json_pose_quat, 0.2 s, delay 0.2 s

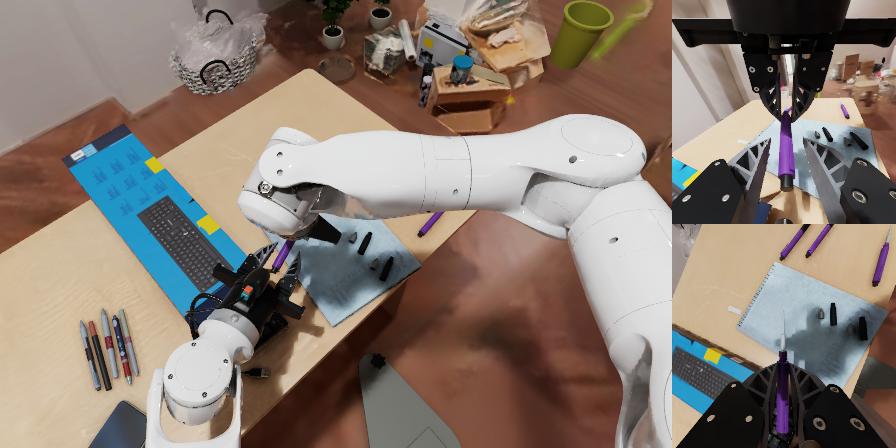R 480 -178 143, 27 -17 -95, -89 -43 -18, 14. L 467 -147 130, 47 -84 -27, -88 -43 -18, 36. Camera 155 2 763, 40 -34 -85, -64 -77 0
{"right": {"position": [0.480, -0.178, 0.143], "rotation": [0.002, -0.828, 0.536, -0.164], "gripper": 0.014}, "left": {"position": [0.467, -0.147, 0.130], "rotation": [0.258, 0.646, -0.466, 0.547], "gripper": 0.036}}

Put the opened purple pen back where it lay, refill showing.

{"right": {"position": [0.496, -0.223, 0.150], "rotation": [0.001, -0.826, 0.542, -0.157], "gripper": 0.000}}
